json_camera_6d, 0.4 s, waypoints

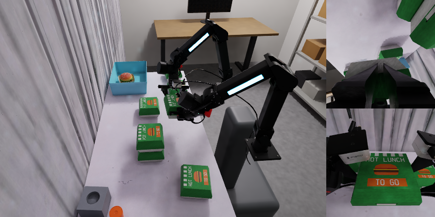R 58 -41 1083, 1 99 -13, 99 1 17, 60. L 77 43 967, -41 24 88, -91 -5 -41, 10. Camera 794, 0 -78 -62
{"right": {"position": [0.058, -0.041, 1.083], "rotation": [-0.165, 0.127, 0.978, 0.986, 0.011, 0.165], "gripper": 0.060}, "left": {"position": [0.077, 0.043, 0.967], "rotation": [0.051, 0.969, -0.240, -0.912, -0.053, -0.407], "gripper": 0.010}}

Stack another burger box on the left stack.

{"right": {"position": [0.045, -0.037, 0.983], "rotation": [-0.177, 0.270, 0.947, 0.982, -0.017, 0.189], "gripper": 0.060}, "left": {"position": [0.057, 0.023, 0.908], "rotation": [-0.050, 0.989, -0.141, -0.941, -0.094, -0.325], "gripper": 0.010}}
